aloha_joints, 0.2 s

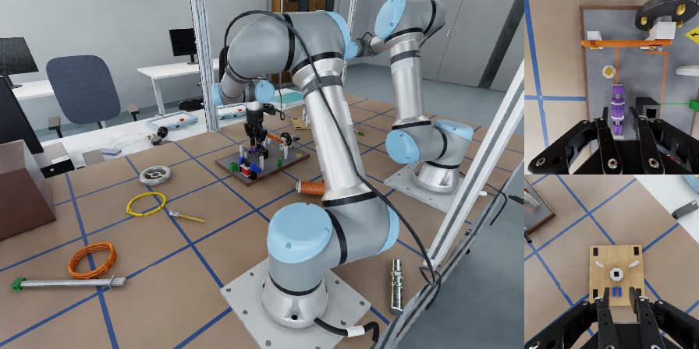R joints 63 -61 79 -113 -75 -79, 710 -513 162, 16 20 -97, 80 -61 0, 35. L joints -110 -128 -80 -61 90 68, 620 3 58, 0 0 -100, -100 -2 0, 38. Camera -235 641 579, 66 -52 -54, -63 -78 -1
[-1.928, -2.239, -1.395, -1.073, 1.579, 1.179, 0.43, 1.093, -1.066, 1.388, -1.966, -1.302, -1.386, 0.40]

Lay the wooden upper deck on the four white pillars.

[-1.928, -2.210, -1.372, -1.124, 1.579, 1.178, 0.43, 1.093, -1.066, 1.388, -1.966, -1.302, -1.386, 0.39]
